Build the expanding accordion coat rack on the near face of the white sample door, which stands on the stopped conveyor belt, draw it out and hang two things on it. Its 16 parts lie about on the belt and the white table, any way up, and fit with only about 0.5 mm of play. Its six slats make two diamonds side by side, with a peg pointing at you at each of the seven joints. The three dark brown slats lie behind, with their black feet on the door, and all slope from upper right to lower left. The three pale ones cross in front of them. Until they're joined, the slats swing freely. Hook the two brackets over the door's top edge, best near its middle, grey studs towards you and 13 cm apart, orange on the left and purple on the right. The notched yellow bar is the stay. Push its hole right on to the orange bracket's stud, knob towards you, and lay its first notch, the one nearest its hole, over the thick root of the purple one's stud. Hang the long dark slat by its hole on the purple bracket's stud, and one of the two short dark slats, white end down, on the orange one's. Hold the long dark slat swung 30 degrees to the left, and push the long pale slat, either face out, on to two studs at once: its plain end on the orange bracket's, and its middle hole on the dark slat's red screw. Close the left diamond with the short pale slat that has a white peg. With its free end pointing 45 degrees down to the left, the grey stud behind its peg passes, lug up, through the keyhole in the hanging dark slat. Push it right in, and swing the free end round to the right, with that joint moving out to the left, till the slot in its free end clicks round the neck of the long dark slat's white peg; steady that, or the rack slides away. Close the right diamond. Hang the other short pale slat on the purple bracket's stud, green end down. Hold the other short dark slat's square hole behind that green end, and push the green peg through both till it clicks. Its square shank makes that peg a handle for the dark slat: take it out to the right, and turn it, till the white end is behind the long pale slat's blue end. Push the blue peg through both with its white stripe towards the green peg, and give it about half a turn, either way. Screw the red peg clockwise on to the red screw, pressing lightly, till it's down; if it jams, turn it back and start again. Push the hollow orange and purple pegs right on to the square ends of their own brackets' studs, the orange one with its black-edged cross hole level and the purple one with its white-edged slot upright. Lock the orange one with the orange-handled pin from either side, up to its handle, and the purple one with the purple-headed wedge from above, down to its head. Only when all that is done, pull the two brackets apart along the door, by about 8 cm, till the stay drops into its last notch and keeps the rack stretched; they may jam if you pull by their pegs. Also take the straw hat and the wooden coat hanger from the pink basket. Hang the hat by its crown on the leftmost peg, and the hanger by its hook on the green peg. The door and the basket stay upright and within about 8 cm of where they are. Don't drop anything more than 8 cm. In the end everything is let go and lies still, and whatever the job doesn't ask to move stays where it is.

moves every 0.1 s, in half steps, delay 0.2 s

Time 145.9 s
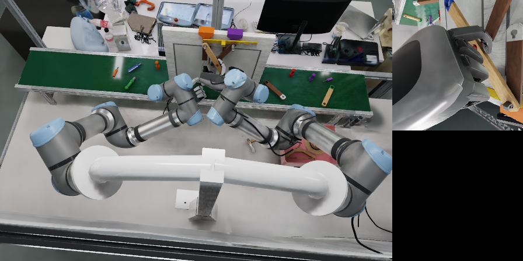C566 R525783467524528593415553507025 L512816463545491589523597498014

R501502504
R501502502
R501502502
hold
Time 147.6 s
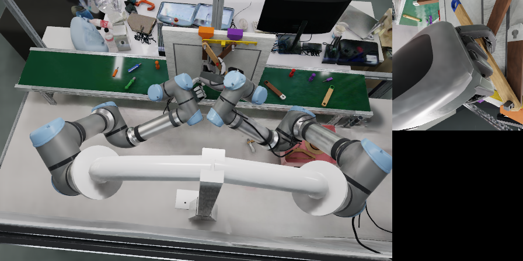C566 R526784470525523594416553510025 L512817463545491589523597498014

R502502509506498501490 L501500506
R502500509506498499490 L501498506
R501502506 L501500506
R501500506504498501490 L503498505
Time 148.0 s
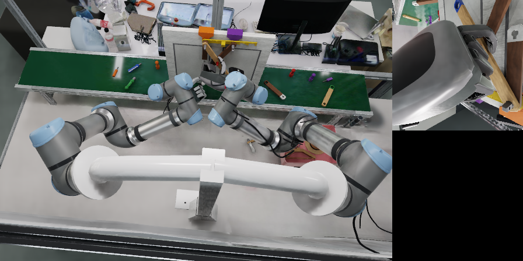C566 R526784472523520595415552510025 L512817464545491589523597498014

R501500504 L503500503
hold
hold
hold
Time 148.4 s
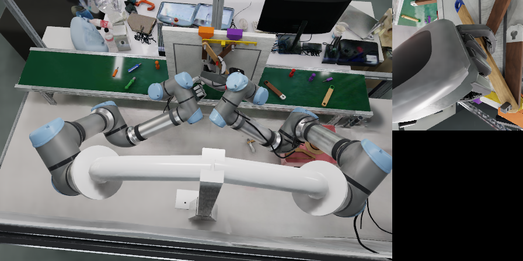C566 R526784472522519596415551510025 L512817465545491589523597498014

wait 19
R501500502500500500527 L502498500500502500540
R501500502500500500527 L502498500500502500540
R500500500500500500522 L502498500500500500533
R504500499500502498507 L498500501500498500513
R505500497500502498505 L498500501500500500508
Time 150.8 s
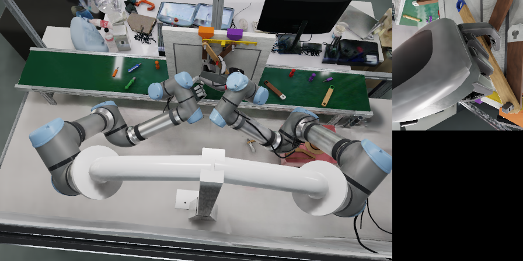C566 R525784472522519596415551509036 L512817465546491588523597498042

R503500495500502500505 L500502498500502500506
R498500489500500500505 L500502492500502500506
R497500485500500500505 L496500491500498500505
R497504462 L494500464500498500505
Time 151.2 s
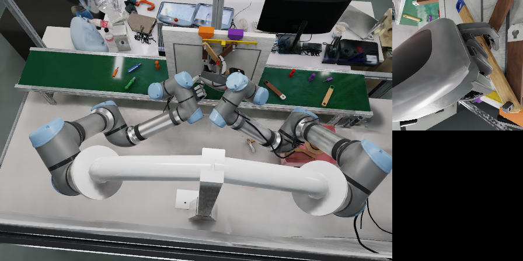C566 R526784472522519596415551510038 L512817465546491588523597498045

R493502443 L496502439500500500505
R492502437 L495504433500500500505
R495502450 L495504443500500500505
R498502473 L497502469500500500505
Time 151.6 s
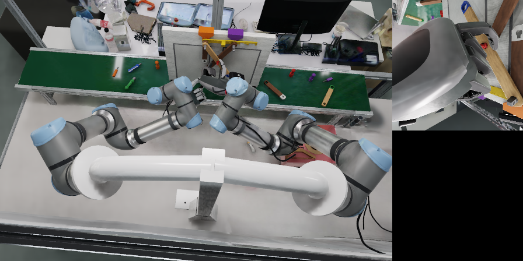C566 R525784463523518596415552510038 L511817457546490588523597499046

R499502487 L499502485500500500505
L500502500500500500505
L500502500500500500505
L500500498500500500505
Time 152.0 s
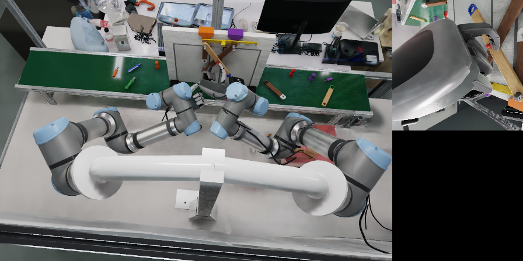C566 R525784460523518596415552510038 L511817453545490589523597499046

L500502498500500500505
L500502498500500500505
L500500500500500500505
L500500500500500500505
L500500500500500500505
R514510483491506510500 L477500495491494488500
R529520466481512520500 L455502490483488476500
R570536445464530541500 L406506497466474453500
R600542439455544551500 L377510508456464441500
R633546449452558557500 L361522533446454434500
R642544465453562553500 L373532550445452436500
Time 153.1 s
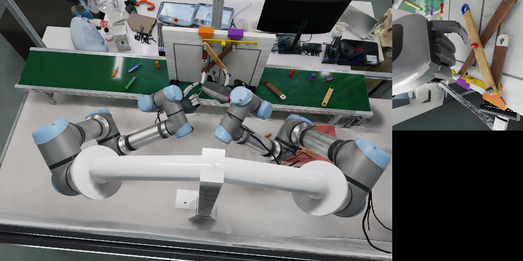C566 R535789452531541586408536516038 L498818452532497595547587487046

R652544484458566548500 L380542575442454439500
R653540495461568542500 L378542582442456441500
R656540502467572537500 L369536584440466449500
R657536506467574535500 L364528581439472455500
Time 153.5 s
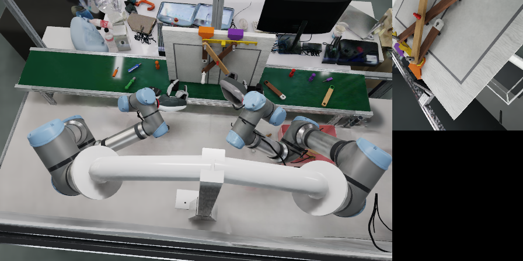C566 R561797447542572556412515546038 L476824463508524597581555480046

R657534506471578534500 L366524582437484463500
R658530508473582535500 L376528584434490464500
R658528510479586536500 L397534597435496470500
R657524512483588537500 L416538606435500472500
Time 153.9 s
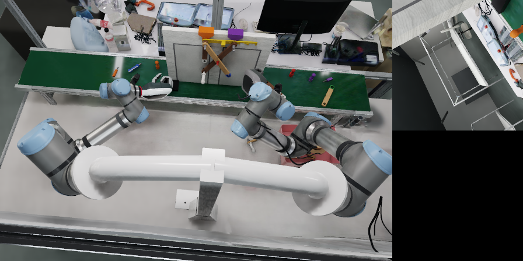C566 R589803447542589519440511580038 L453829477507558581594523476046

R653522513487590536500 L442526597451500482500
R653522515489592537500 L456512576464500487500
R647524522493592537500 L480500541484500496500
R644526525497592538500 L489500520492500498500
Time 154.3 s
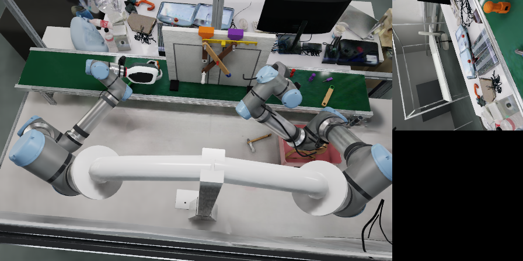C566 R616808450523597492489511599039 L441835494516580558596501472046

R639530528503592538500
R639532530505592538500
R638540532508594537500
R638544534510594535500
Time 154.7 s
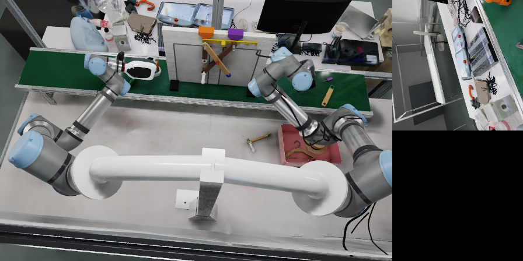C566 R641813454492599488542514589039 L440835496516582555596500472046

R634552531514596530500
R635554529515596524500
R631560520517596516500
R630560514518596510500
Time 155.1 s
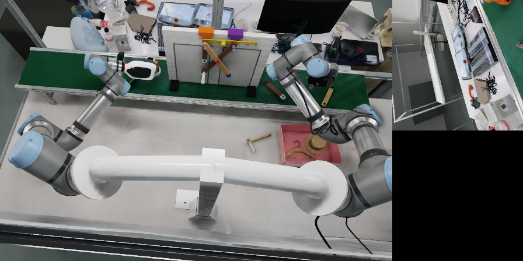C566 R665822460471595507582522552039 L440835496516582555596500472046

R623556502518598500500
R623550494518598494500
R606536484520596484500
R598528478522592478500
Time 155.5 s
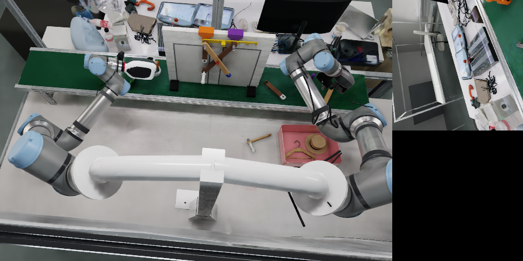C566 R687832461481592533598521498039 L440835496516582555596500472046

R571512476519572480500
R550504481514554485500
R521498490508526492500
R509500498503512497500
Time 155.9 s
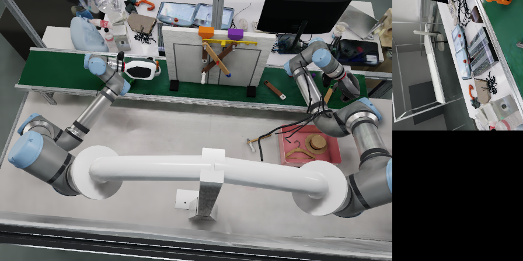C566 R702836457511588546588513455039 L440835496516582555596500472046

R500498502
hold
hold
hold
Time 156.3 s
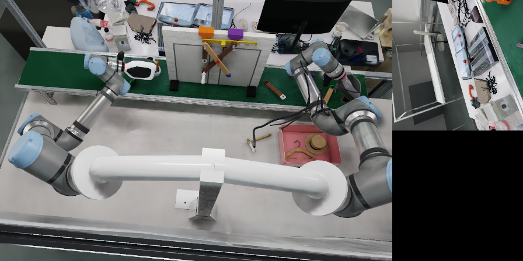C566 R703836457515587546586512451039 L440835496516582555596500472046

hold
L504504517
L508506537
L515516561
L517524568
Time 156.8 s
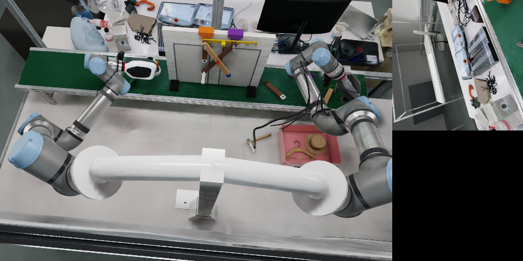C566 R703836457515587546586512450039 L440836499516582555596500472046

L515544551
L513556526
L507556504
L505544503
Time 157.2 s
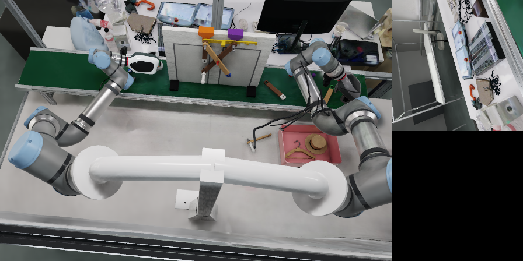C566 R703836457515587546586512450039 L442842509516582555596500473046

L506524499
L504512499
L505502497
L505502497
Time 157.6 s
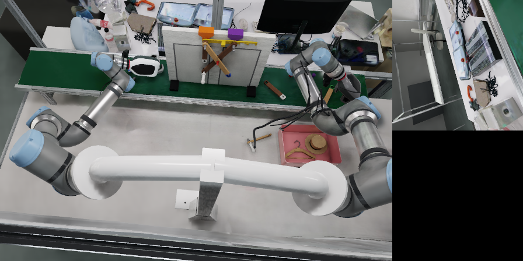C566 R703836457515587546586512450039 L442847509516582555596500473046

L505504497
L505504497
L503502497
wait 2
L500502498500502500460
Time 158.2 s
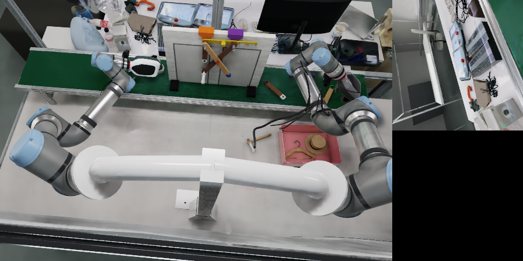C566 R703836457515587546586512450039 L442847509516582555596500472046

L500500498500502500460
L500502500500502500476
L498502501500500502492
L498502501500500500492
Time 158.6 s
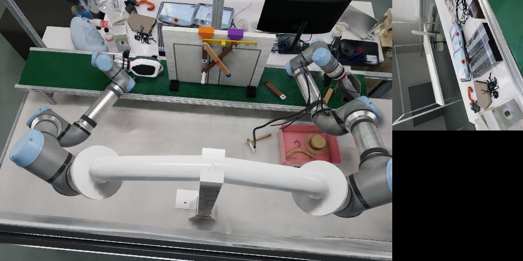C566 R703836457515587546586512450039 L443847509517582555596500471013

L498502500500500500492
L496500499
L498502501
L498502500
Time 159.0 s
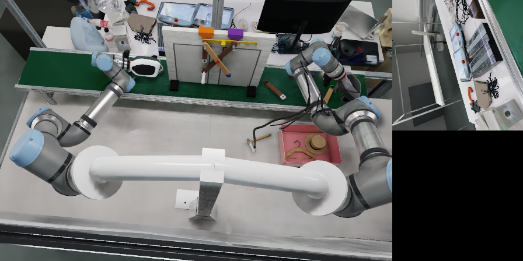C566 R703836457515587546586512450039 L443847509517582555596500471013

hold
hold
hold
L498488500
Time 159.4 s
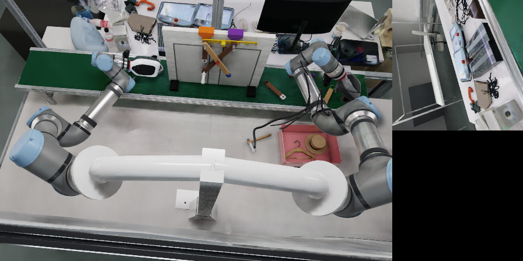C566 R703836457515587546586512450039 L443847509517582555596500471013

L498476500
L498448500502500500492
L500426502
L495406495526500504492
L491402488544500504492
L478388462571502511492
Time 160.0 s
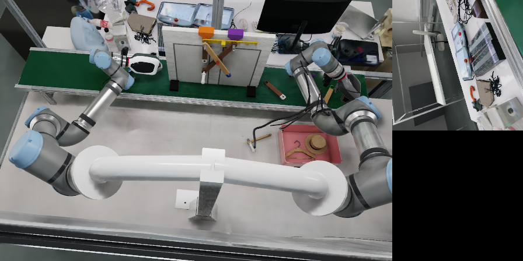C566 R703836457515587546586512450039 L442837508516581557596501472013

L470382444577506512492
L486380412580512517492
L503390400573516515492
L531400386562516515492
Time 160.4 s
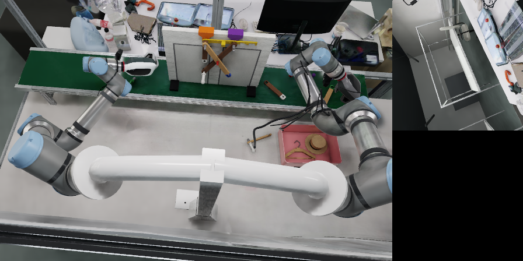C566 R703836457515587546586512450039 L438816500514548587594521474013

L543408385554516515492
L566410386544514512492
L575412392538512511492
L586410403533508508492
